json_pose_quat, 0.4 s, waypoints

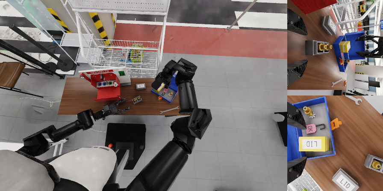R 523 -393 157, 0 0 -100, 66 75 0, 69. L 373 -126 80, 45 -84 -31, -88 -47 -1, 61. Camera 240 -253 854, 26 0 -97, 2 -100 0
{"right": {"position": [0.523, -0.393, 0.157], "rotation": [0.001, 0.352, 0.936, 0.001], "gripper": 0.069}, "left": {"position": [0.373, -0.126, 0.080], "rotation": [0.300, 0.691, -0.419, 0.507], "gripper": 0.061}}

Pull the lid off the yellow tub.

{"right": {"position": [0.524, -0.389, 0.104], "rotation": [-0.001, 0.353, 0.936, 0.001]}, "left": {"rotation": [0.300, 0.692, -0.419, 0.506]}}
